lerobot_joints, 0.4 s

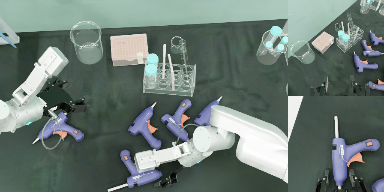R joints 60 31 -88 -90 22 30 47, 341 36 17, -10 51 -86, 96 26 5, 45. L joints -61 75 61 -110 -65 39 -20, 485 231 246, 57 -51 -65, -69 -72 -3, 51. Camera 68 78 1071, 44 -1 -90, -2 -100 0
{"right_j1.pos": 60.4, "right_j2.pos": 31.2, "right_j3.pos": -88.0, "right_j4.pos": -90.5, "right_j5.pos": 21.9, "right_j6.pos": 29.6, "right_j7.pos": 46.7, "right_grip.pos": 64, "left_j1.pos": -60.7, "left_j2.pos": 75.3, "left_j3.pos": 61.0, "left_j4.pos": -109.8, "left_j5.pos": -64.7, "left_j6.pos": 38.7, "left_j7.pos": -20.0, "left_grip.pos": 72}

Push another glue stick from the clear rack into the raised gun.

{"right_j1.pos": 62.2, "right_j2.pos": 32.3, "right_j3.pos": -87.0, "right_j4.pos": -92.9, "right_j5.pos": 22.8, "right_j6.pos": 31.7, "right_j7.pos": 48.0, "right_grip.pos": 65, "left_j1.pos": -63.5, "left_j2.pos": 71.6, "left_j3.pos": 64.7, "left_j4.pos": -109.0, "left_j5.pos": -48.0, "left_j6.pos": 36.2, "left_j7.pos": -28.3, "left_grip.pos": 71}
